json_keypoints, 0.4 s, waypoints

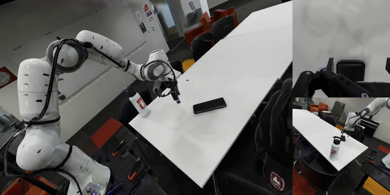R 642 -31 128, 0 0 -100, 78 62 0, 83. Camera 195 -604 615, 36 82 -44, 68 -56 -48
{"arm": {"points": [642.5, -30.7, 247.7, 602.0, -62.7, 127.8, 682.7, 1.4, 127.7]}}

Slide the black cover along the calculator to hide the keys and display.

{"arm": {"points": [644.0, -30.3, 247.9, 603.8, -63.0, 128.0, 684.4, 1.8, 127.8]}}
